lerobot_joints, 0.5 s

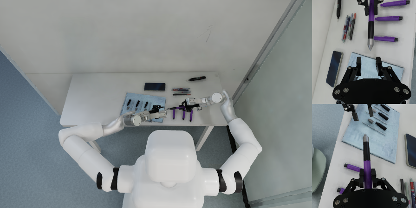R joints 58 40 -58 -67 19 -13 66, 512 -114 109, 11 80 -59, 91 16 39, 14. L joints -77 52 99 -113 -34 22 -2, 476 16 127, 57 -65 -50, -77 -21 -61, 27. Camera -152 49 1179, 54 0 -84, 2 -100 1
{"right_j1.pos": 58.0, "right_j2.pos": 40.0, "right_j3.pos": -58.3, "right_j4.pos": -67.2, "right_j5.pos": 18.9, "right_j6.pos": -12.7, "right_j7.pos": 65.7, "right_grip.pos": 20, "left_j1.pos": -76.5, "left_j2.pos": 52.4, "left_j3.pos": 98.8, "left_j4.pos": -112.9, "left_j5.pos": -34.5, "left_j6.pos": 21.7, "left_j7.pos": -1.7, "left_grip.pos": 41}

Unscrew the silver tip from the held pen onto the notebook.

{"right_j1.pos": 59.6, "right_j2.pos": 37.8, "right_j3.pos": -58.7, "right_j4.pos": -63.5, "right_j5.pos": 18.7, "right_j6.pos": -16.3, "right_j7.pos": 68.0, "right_grip.pos": 0, "left_j1.pos": -77.4, "left_j2.pos": 51.7, "left_j3.pos": 99.6, "left_j4.pos": -112.0, "left_j5.pos": -33.0, "left_j6.pos": 20.6, "left_j7.pos": -3.5, "left_grip.pos": 41}
